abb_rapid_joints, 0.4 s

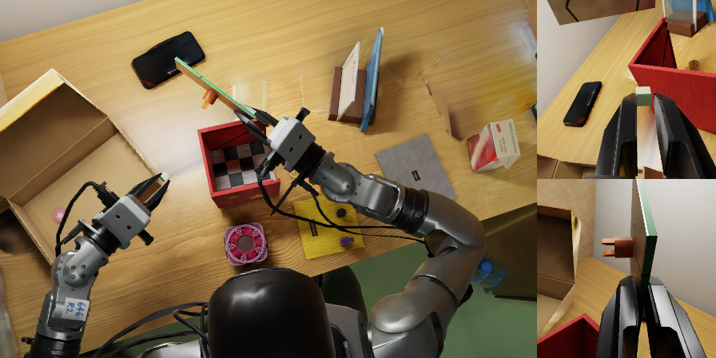R joints -48 -47 40 -26 54 12 -13, 337 9 224, 70 71 5, 70 -70 14, 4. L joints 16 74 24 -34 -45 7 -32, 264 150 173, 65 -69 -31, -75 -56 -35, 9. Camera 97 10 942, 19 -3 -98, -15 -99 0
T_ROB_R: MoveAbsJ [-48.3,-47.3,40.0,-26.4,53.7,12.1,-13.4], vmax, fine, tool0;
T_ROB_R: g_MoveTo 4.0;
T_ROB_L: MoveAbsJ [16.5,74.0,24.3,-34.2,-45.2,6.8,-31.8], vmax, fine, tool0;
T_ROB_L: g_MoveTo 9.2;

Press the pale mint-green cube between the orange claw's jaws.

T_ROB_R: g_MoveTo 0.0;
T_ROB_L: MoveAbsJ [6.0,71.7,14.0,-32.4,-45.6,3.8,-26.7], vmax, fine, tool0;
T_ROB_L: g_MoveTo 0.0;
